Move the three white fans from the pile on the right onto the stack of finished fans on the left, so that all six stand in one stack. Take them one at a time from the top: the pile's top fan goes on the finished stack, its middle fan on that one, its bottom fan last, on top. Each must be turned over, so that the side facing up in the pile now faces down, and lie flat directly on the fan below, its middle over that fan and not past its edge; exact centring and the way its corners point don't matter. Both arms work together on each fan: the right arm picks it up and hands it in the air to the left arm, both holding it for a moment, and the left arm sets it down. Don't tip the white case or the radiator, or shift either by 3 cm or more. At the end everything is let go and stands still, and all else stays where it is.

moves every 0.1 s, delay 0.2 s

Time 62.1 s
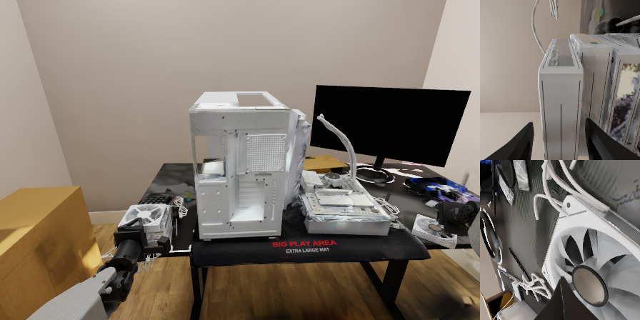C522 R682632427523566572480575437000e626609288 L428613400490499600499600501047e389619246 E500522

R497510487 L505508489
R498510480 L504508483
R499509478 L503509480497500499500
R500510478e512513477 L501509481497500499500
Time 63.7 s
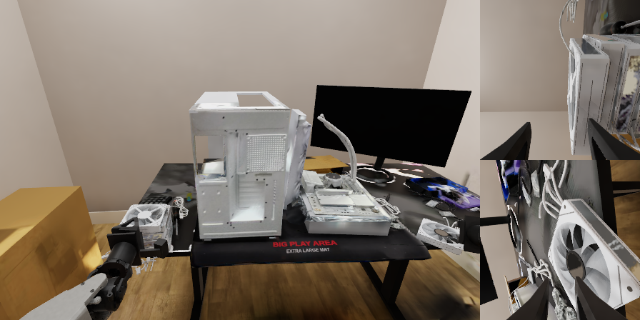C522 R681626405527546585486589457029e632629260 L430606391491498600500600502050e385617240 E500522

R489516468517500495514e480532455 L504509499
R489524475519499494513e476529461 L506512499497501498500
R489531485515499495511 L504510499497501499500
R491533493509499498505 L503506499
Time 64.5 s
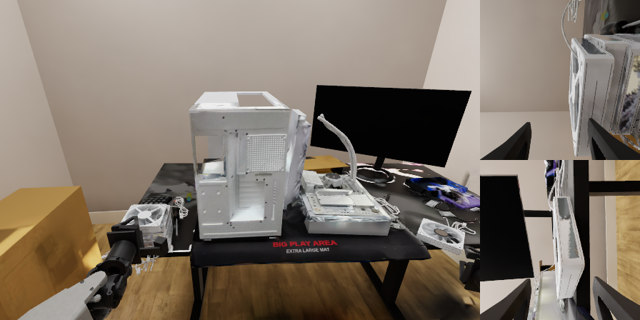C522 R677637393529508595497600493052e622644241 L430606391491500600500600500050e386618240 E500522

R500507503 Le504504499
R500508504502500500500 Le504505499
R498506505
R498505504502499500500
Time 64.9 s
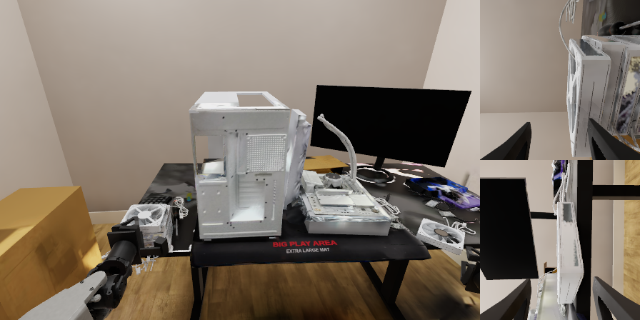C522 R679638394530501595500600499052e621645241 L430607391491500600500600500050e386619240 E500522

R498502502 L499498500
L499497500
R498500500
R498500500
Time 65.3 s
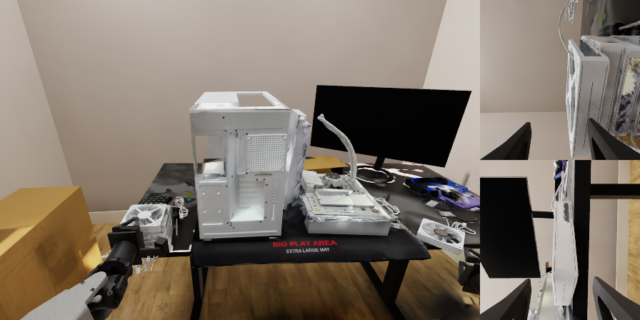C522 R679639395530500595500600500052e621645242 L430607391491501600500600499050e387620240 E500522

hold
hold
hold
hold
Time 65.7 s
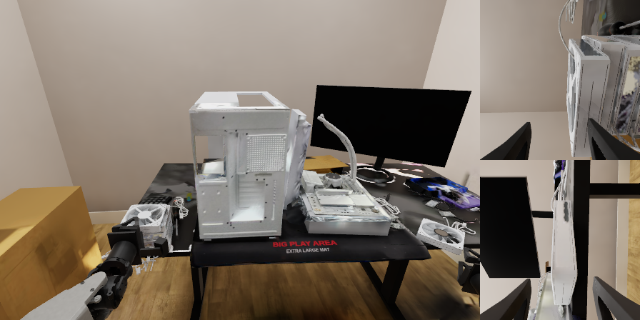C522 R678639395530500596500600500052e621644244 L430607391491500600500600500050e387620240 E500522

R501499507 L497499505
R501499515 L494500510
R501498521500500500495 L494499516
R502495523501500500495 L496496519
R504494519501501500489 L499494520
R503496514500501500492 L499495519
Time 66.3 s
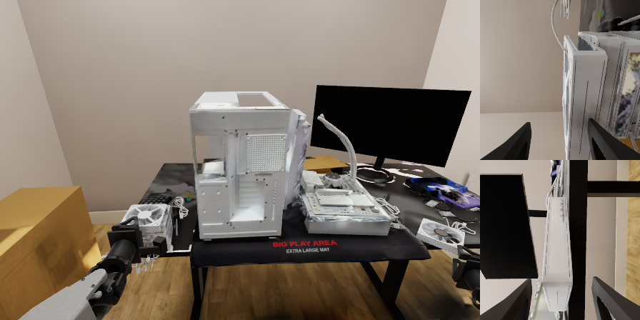C522 R678641400529500596500600500049e620643248 L428609395491501600500600499050e388620242 E500522

R502496507500500500460 L499496515
R502498503500500500460 L499496512
R502497500500500500475 L500497505
R501497500500500500475 L501497499
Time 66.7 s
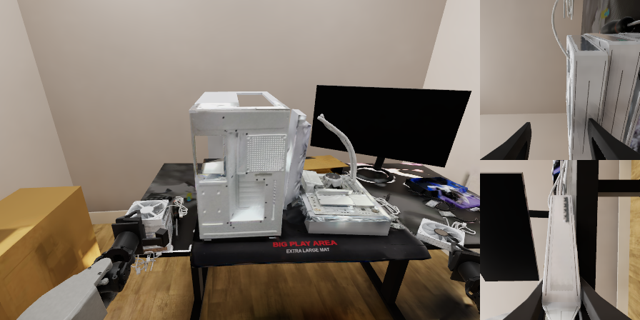C522 R679640405530500596500600500025e620641253 L427608402491501600500600499050e391621247 E500522

R501490501500500500476 L501498492500499500511
R501484503 L500498487500499500511
R502474505 L501500479497502497506
R503462506 L500500474493505495500
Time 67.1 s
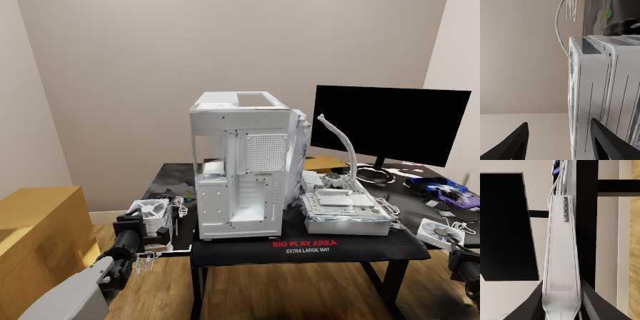C522 R679639405529501596500600499025e620641253 L428607401491500600500600500057e391621247 E500522

R500452504504498496490e504494505 L501498471492506495500
R498446501507495493490e507494502 L502497470492506495500
R498456499507495494490 L503500476493505496500
R493463494507493492490 L505500476492506496500
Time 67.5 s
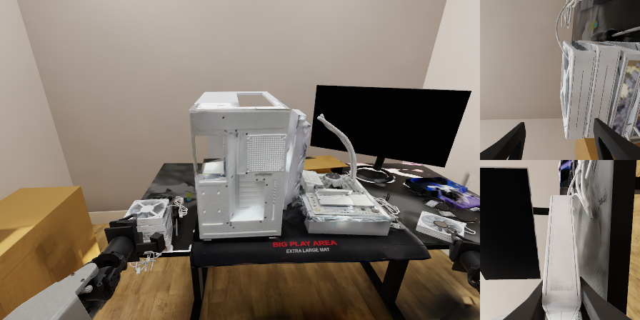C522 R678627407526500597503600500025e622639254 L430607390499511599509599489060e384617239 E500522

R487463489507491490490 L508498473491507494500
R488466489507492491490 L505498476493505495500
R486473486507492491490 L507497477493505496500
R479476483507491490490 L512498475491507494500
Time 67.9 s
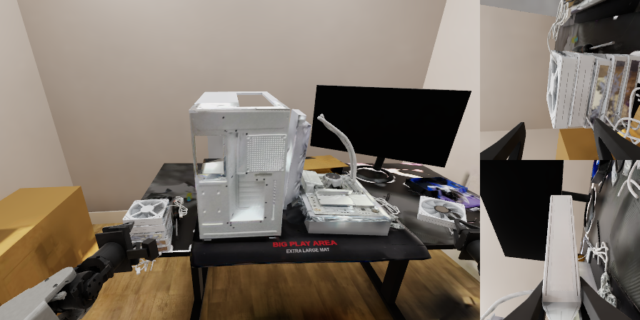C522 R673616405516490598512599508025e625639252 L432606381507520598515597479060e379612232 E500522

R479476484507492491490 L511499477492506495500
R480479483506492491490 L511495480493505496500
R476482481506491491490 L516495479492506495500
R477481482507491492490e504501485 L515494481493506495500
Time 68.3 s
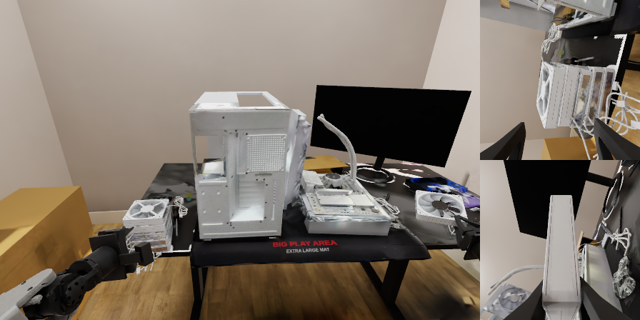C522 R665609398501481598523596518025e630639244 L437605372518530594521592466060e375607227 E500522

R477483482507492491490e503501486 L517493483493506495500
R475484481507491491490 L520494483492506494500
R475485483507491492490 L517493487493505495500
R475488483506492491490 L520492489493506495500
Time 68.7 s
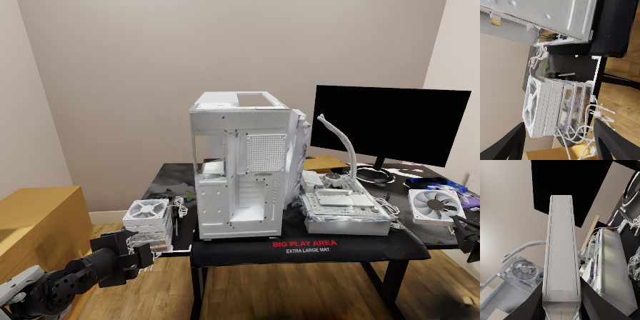C522 R654602391485472595531590531025e632639238 L444603365529538588525585454060e373604226 E500522

R474488481507492491490 L523491490492506494500
R474485483507491492490 L520488493495505495500
R474488484506491492490 L522488494495505495500
R472488483507491491490 L526491493492506493500
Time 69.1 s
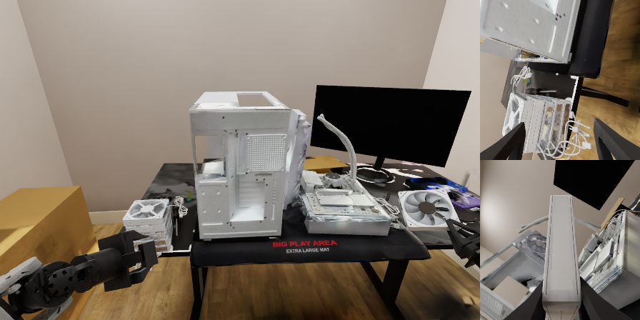C522 R645601385472469591537584540025e635639232 L451601360538544581526579445060e373604228 E500522

R475487484506492492490 L524491495493505494500e510510515
R474490485506492492490 L523489498494505494500
R471489483507491491490e505496495 L527490497493506493500
R474488485507492492490e504497496 L524491498494505494500
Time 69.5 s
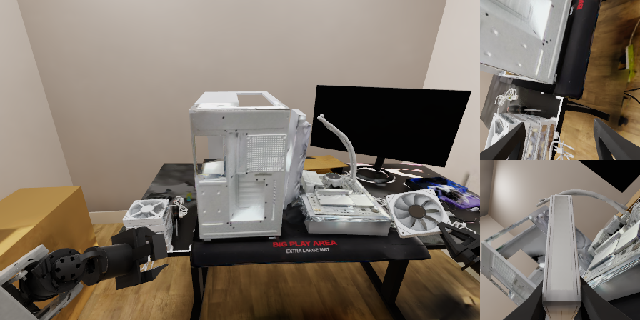C522 R633599379456467583541575552025e638637228 L462599357549549572527570434060e376607234 E500522

R473489486507491492490 L522491500494504494500
R470490485507490491490 L526492499492505493500
R475489487506492492490 L524492499493505494500
R474488487507492492490 L524491500494505494500
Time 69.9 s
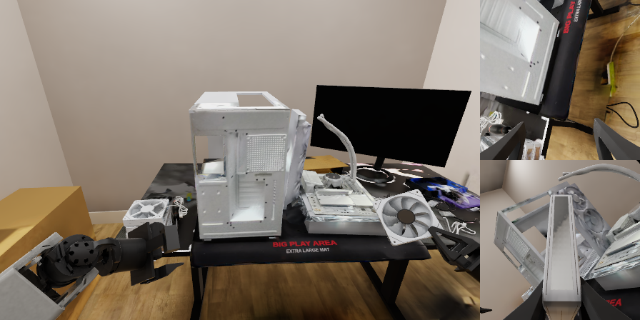C522 R622598373443467575542566562025e640636227 L471598356558552563527561425060e380611240 E500522

R470489486508491491490 L526492500493506493500
R473490487507492493490e504495502 L524492501493505494500
R473489488507492493490e503496504 L526494500493505494500
R470487488508491492490 L527493500492506493500
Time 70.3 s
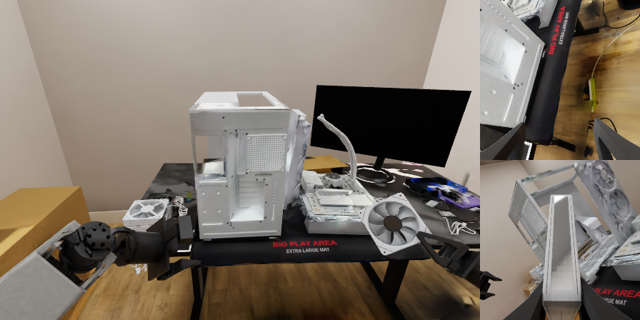C522 R609597367428470563541555573025e644632227 L482596355568553551525549417060e387615249 E500522

R472488490507492493490 L524494501493505494500
R472488490507492492490 L525494501493505494500
R471487490509491491490 L527495500492506493500
R473487491508491492490 L525494501493505494500
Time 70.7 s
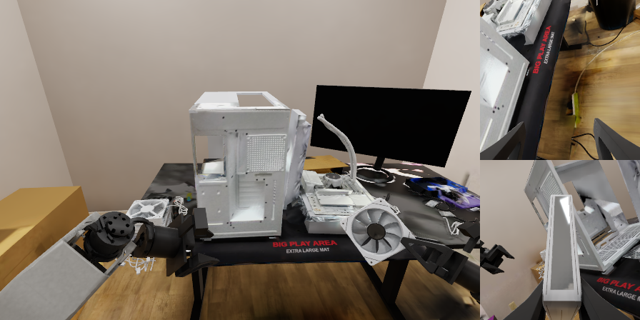C522 R599596364420473553538546580025e645631228 L491596355575552541522540411060e392618255 E500522

R472486492508492493490 L526495500493505494500
R469489492508491492490 L527495500492506493500
R472488492507491493490 L524496501493505494500
R472487493508491493490 L526497500493506494500
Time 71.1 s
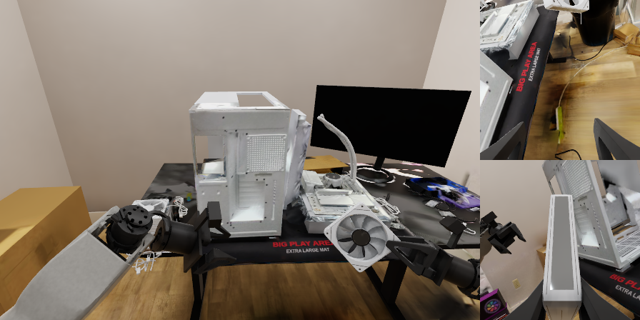C522 R587596360411480541532534588025e647628232 L501595355582549530517528406060e399621262 E500522

R470488494509491491490e498495520 L528496500492506493500
R473487495507492493490e497496519 L525496501493505494500
R471487496507492494490 L526497499492506494500
R468490496508491492490 L526497499491506494500
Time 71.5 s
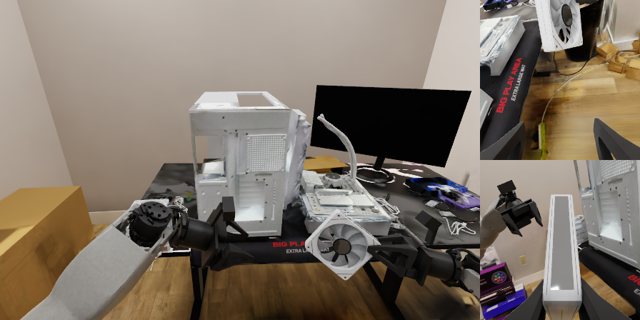C522 R573595357404490526523522595025e648625240 L512595355589543517511516402060e409624268 E500522

R471490496507491493490 L524497501493505494500e517500513
R476487497507492494490 L522497500494505495500e513499511
R481487499507493494490 L517497500495504496500
R484489499506494495490 L513496503496502497500
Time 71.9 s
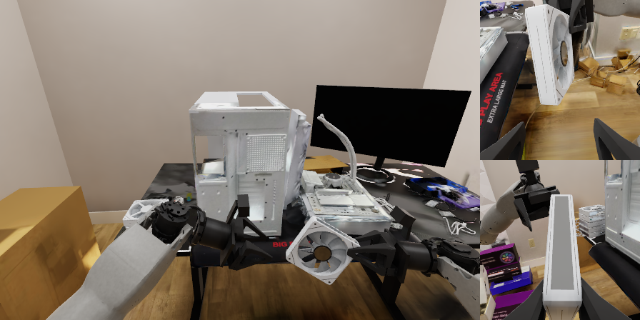C522 R562595355401499515514514598025e647624247 L521596354592538506504505400060e415626273 E500522

R487490500505495497490 L513496500497503497500
R491491501504497498490 L509497499498502498500
R492492500503497498490 L507498500
R493493500503496498490 L506498500
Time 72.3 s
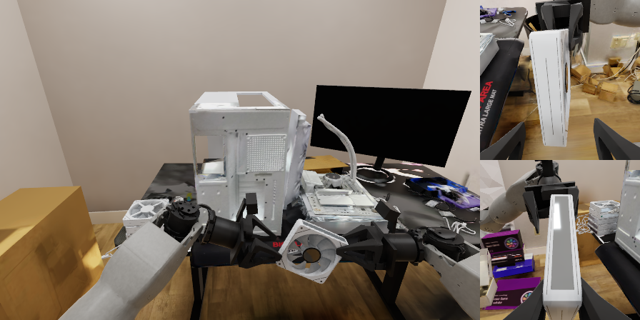C522 R556594354400506507507507599025e646622253 L526595354594535501501501400060e419626275 E500522

R493494500503496498490 L507499500e499494504
R493493501504497498490 L507498500e498494504
R494493501504497498490 L505497500
R495493500503497499490 L501497502
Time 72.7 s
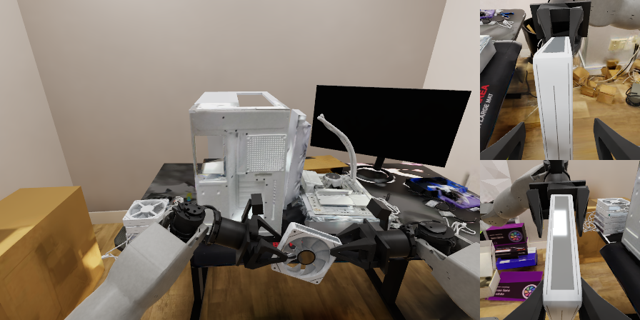C522 R552594354401511502502503600025e645620257 L530596353594534499499500400060e421626276 E500522

R497492500 L501497501
R499493500 L500498501
R500495500 L499498501
R500495500 L499498501
